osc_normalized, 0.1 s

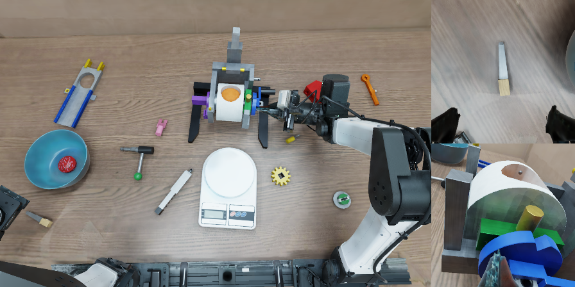R 408 -95 126, 23 95 -21, 95 -17 28, 0. L 146 505 133, 13 22 -97, 87 -50 0, 63. Camera 65 26 792, 35 0 -94, -3 -100 -1

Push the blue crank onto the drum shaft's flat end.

[-0.004, -0.011, -0.003, 0.000, 0.007, 0.001, 1.00, 0.000, 0.000, 0.000, 0.000, 0.000, 0.000, -0.40]
